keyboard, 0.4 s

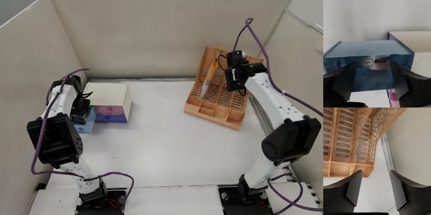R 381 532 551, 52 61 60, 84 -48 -24, 54. L -394 658 467, -40 91 10, 2 -10 99, 69. Camera 795, 0 78 62, 100 0 0

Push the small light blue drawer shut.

L> d8 r62 s5 k1 e4 l2 x1
